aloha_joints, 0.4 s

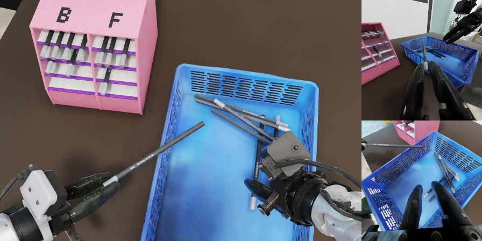R joints -50 -48 48 -9 51 42 17, 324 -40 117, 39 60 -69, 88 -47 8, 19. L joints 29 52 7 -21 -43 0 -28, 245 162 125, 78 -59 -21, -59 -80 9, 6. Camera 77 0 730, 43 14 -89, 30 -95 0
[0.502, 0.907, 0.116, -0.371, -0.745, -0.008, -0.486, 0.09, -0.865, -0.845, 0.837, -0.161, 0.885, 0.742, 0.300, 0.26]

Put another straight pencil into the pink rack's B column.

[0.723, 0.747, 0.177, -0.468, -0.637, -0.109, -0.288, 0.00, -0.768, -0.654, 0.723, -0.125, 1.058, 0.909, -0.154, 0.26]
